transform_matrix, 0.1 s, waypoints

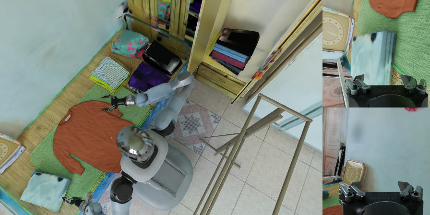R 494 -141 368, 79 62 -1, 61 -78 12, 83. L 365 517 81, 84 26 -48, -42 -26 -87, 83. Camera -170 87 1613, 21 -32 -92, -84 -54 0
right matrix: -0.068 0.615 0.786 0.494 0.097 -0.780 0.618 -0.141 0.993 0.118 -0.006 0.368; gripper: 0.083
left matrix: 0.350 -0.425 0.835 0.365 -0.931 -0.256 0.259 0.517 0.104 -0.868 -0.485 0.081; gripper: 0.083

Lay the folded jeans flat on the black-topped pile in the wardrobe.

right matrix: -0.075 0.647 0.759 0.492 0.097 -0.752 0.652 -0.110 0.992 0.123 -0.006 0.363; gripper: 0.103
left matrix: 0.339 -0.430 0.837 0.377 -0.937 -0.229 0.262 0.521 0.079 -0.873 -0.480 0.073; gripper: 0.074
